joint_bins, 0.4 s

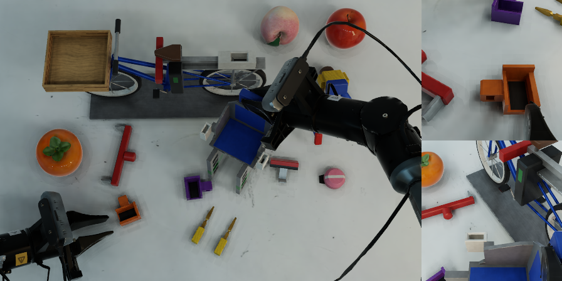R joints 10 107 -76 73 45 -100, 441 -67 181, 40 75 -53, 88 -48 -2, 14. L joints 21 108 -24 92 -62 -13, 257 182 39, 34 -81 -49, -92 -39 0, 20. Camera 96 -8 934, 34 1 -94, 2 -100 0

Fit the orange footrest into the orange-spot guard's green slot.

128 128 128 127 127 128 0 115 133 129 109 130 135 50
